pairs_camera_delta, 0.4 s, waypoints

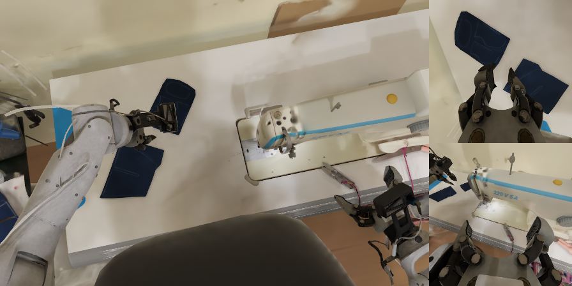R 311 79 831, -45 -74 50, 87 -47 10, 121. L -169 -33 1019, 32 -4 95, 16 99 -1, 25. Camera 1035, 0 -25 -97

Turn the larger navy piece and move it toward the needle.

L: position x=-2 y=+26 z=-10 rotation rx=+0.3 ry=+5.8 rz=+26.9 grip=+1
